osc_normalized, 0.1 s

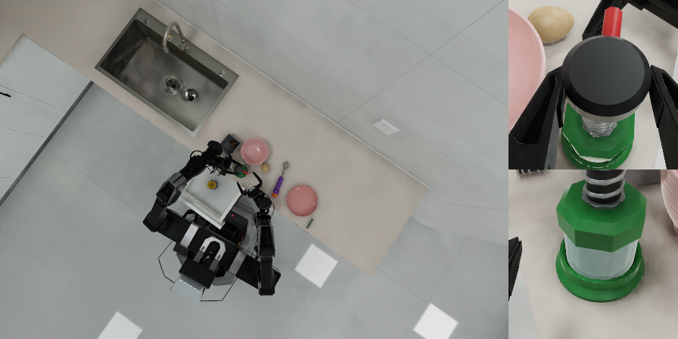R 435 29 73, 46 87 -17, 89 -46 0, 92. L 457 82 147, 17 -87 -46, -98 -20 1, 42. Camera 422 -28 1478, 5 3 -100, 49 -87 0

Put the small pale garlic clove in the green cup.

[0.000, 0.000, 0.000, 0.000, 0.000, 0.000, -0.99, -0.003, -0.001, 0.019, -0.013, -0.006, -0.003, 1.00]
